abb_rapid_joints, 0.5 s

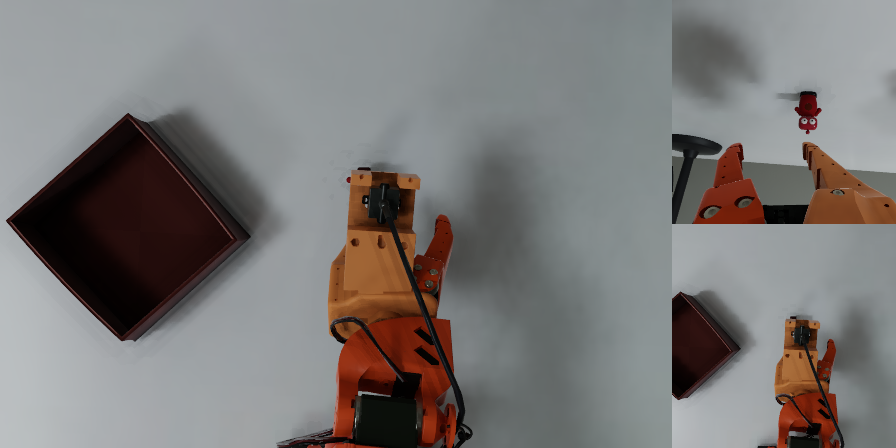R joints 4 -56 75 26 -81, 191 -20 71, 70 -6 -71, 1 100 -7, 41. Camera 172 42 577, 4 -4 -100, 4 -100 4
MoveAbsJ [4.2,-56.3,75.4,26.2,-81.3], vmax, fine, tool0;
g_MoveTo 40.7;

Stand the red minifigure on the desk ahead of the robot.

MoveAbsJ [7.5,-53.7,68.3,33.9,-81.0], vmax, fine, tool0;
g_MoveTo 42.2;
